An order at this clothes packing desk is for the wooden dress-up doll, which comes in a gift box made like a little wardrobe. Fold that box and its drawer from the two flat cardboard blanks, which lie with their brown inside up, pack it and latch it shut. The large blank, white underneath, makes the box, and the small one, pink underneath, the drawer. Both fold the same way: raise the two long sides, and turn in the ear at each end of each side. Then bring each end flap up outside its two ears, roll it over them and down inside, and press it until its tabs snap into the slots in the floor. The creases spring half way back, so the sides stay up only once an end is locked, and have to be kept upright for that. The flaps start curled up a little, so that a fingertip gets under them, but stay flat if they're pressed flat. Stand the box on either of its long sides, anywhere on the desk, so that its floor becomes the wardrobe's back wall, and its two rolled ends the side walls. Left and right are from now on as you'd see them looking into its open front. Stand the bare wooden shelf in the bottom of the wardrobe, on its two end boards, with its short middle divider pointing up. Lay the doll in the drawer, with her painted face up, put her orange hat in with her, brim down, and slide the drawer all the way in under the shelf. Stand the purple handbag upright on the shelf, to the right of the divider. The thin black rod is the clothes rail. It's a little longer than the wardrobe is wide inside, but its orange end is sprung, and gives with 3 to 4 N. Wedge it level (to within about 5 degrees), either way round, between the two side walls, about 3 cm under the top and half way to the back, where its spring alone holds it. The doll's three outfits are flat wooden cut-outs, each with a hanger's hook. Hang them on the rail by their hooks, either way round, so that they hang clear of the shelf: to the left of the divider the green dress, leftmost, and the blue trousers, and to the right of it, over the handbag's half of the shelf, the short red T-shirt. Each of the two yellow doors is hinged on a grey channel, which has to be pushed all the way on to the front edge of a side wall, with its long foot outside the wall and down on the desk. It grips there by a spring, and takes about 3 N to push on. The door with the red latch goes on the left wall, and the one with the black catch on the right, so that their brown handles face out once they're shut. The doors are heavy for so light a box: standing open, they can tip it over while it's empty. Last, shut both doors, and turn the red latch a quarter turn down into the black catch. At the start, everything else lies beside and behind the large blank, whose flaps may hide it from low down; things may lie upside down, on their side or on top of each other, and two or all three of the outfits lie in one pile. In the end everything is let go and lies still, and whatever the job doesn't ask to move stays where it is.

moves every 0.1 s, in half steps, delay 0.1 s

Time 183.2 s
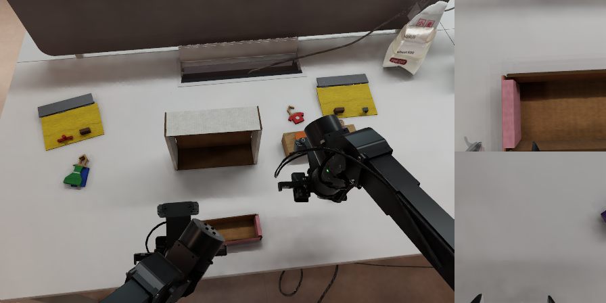C561 R544667316495599513600504508035 L474676295486585551599510511026

R552488551523502501500
R551488555522502499506
R552488559522502499506
R549488558520502499500
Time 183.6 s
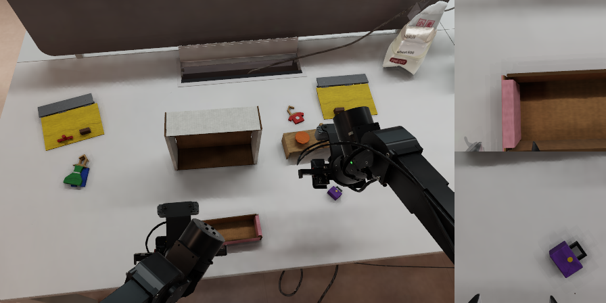C561 R555664326495596527600504506039 L474676295486585551599510511026

R546488561520504497500
R543488566519504495500
R538494563517502496500
R527498543512502497500
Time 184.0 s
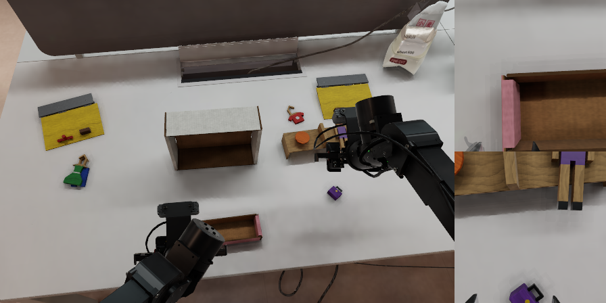C561 R564662337497592538600501503041 L474676295486585551599510511026

R521498536510502498500
R519496534510502498500
R519498536510502498500
R518498533510502498500
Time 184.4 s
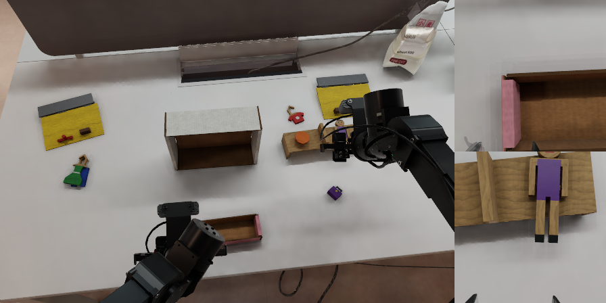C561 R567661342499590544600500502041 L474676295486585551599510511026

R515500527508502498500
R512500524506500499500
R512500522506500499500
R511500520506500499500
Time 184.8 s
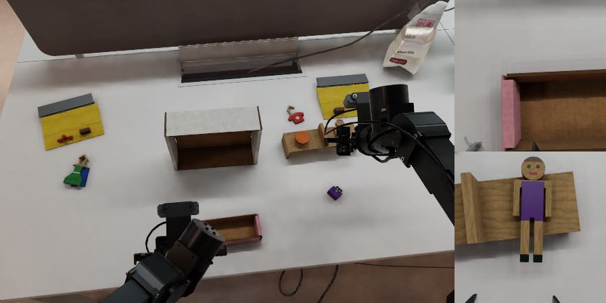C561 R570660346500588547600499502041 L474676295486585551599510511026

R511500520506502499500
R511500520
R508502515
R504504509
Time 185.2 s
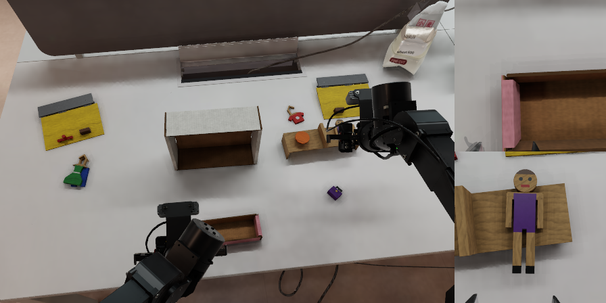C561 R571660348501588548600498501041 L474676295486585551599510511026

R504504507
R502504508
R502504508
R501502506
